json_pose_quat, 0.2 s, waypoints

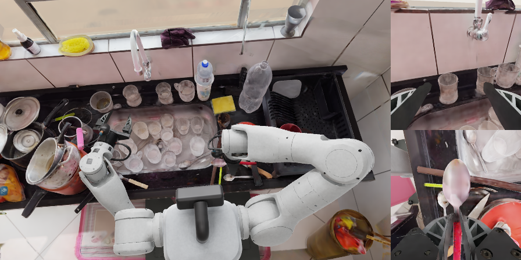R 238 -141 122, -4 -1 -100, 99 -10 -4, 12. L 463 296 195, 93 -27 -26, -28 -96 -1, 82. Camera -7 5 1182, 35 -1 -94, -8 -100 -1
{"right": {"position": [0.238, -0.141, 0.122], "rotation": [0.010, -0.743, -0.669, 0.016], "gripper": 0.012}, "left": {"position": [0.463, 0.296, 0.195], "rotation": [0.084, 0.784, -0.114, 0.604], "gripper": 0.082}}

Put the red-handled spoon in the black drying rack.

{"right": {"position": [0.246, -0.208, 0.140], "rotation": [0.019, -0.743, -0.669, 0.021], "gripper": 0.000}, "left": {"position": [0.455, 0.283, 0.193], "rotation": [0.096, 0.790, -0.165, 0.582], "gripper": 0.041}}
